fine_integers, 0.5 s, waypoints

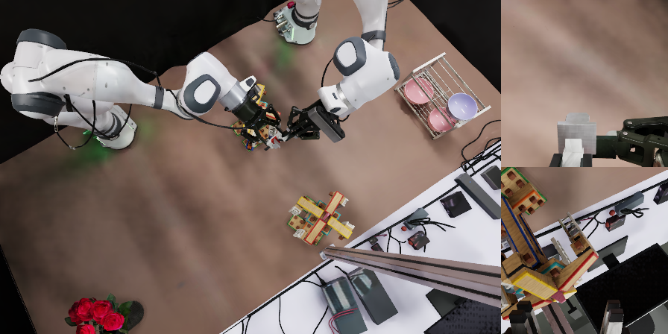R 503 -3 414, 81 31 -50, -2 87 49, 60. L 528 24 462, -13 -73 -67, -80 -32 51, 13. Camera 724 -233 1329, -19 12 -97, 53 85 0
50278,-295,41381,2665,21348,5776,6027,52754,2368,46170,20421,-11133,3298,1268

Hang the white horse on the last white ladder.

50183,-284,41330,2671,21358,5804,7744,52761,2256,46172,20413,-11090,3308,36
